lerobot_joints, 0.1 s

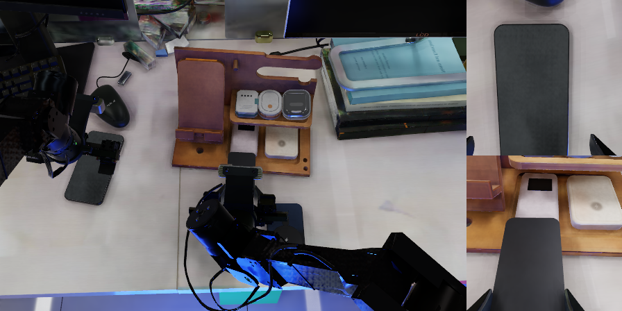R joints 53 108 57 6 47 36, 365 -41 44, 85 -8 -52, -8 -100 1, 54. L joints -7 110 86 -49 1 5, 424 247 69, 26 -5 -97, -21 -98 0, 87. Camera -14 -13 854, 49 -2 -87, -3 -100 1
{"right_j1.pos": 53.4, "right_j2.pos": 108.3, "right_j3.pos": 56.9, "right_j4.pos": 6.1, "right_j5.pos": 46.9, "right_j6.pos": 36.3, "right_grip.pos": 61, "left_j1.pos": -6.7, "left_j2.pos": 109.7, "left_j3.pos": 86.3, "left_j4.pos": -49.5, "left_j5.pos": 1.2, "left_j6.pos": 4.6, "left_grip.pos": 99}

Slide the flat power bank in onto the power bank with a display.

{"right_j1.pos": 53.4, "right_j2.pos": 108.1, "right_j3.pos": 57.3, "right_j4.pos": 5.7, "right_j5.pos": 48.2, "right_j6.pos": 36.7, "right_grip.pos": 39, "left_j1.pos": -6.7, "left_j2.pos": 109.7, "left_j3.pos": 86.3, "left_j4.pos": -49.5, "left_j5.pos": 1.2, "left_j6.pos": 4.6, "left_grip.pos": 100}
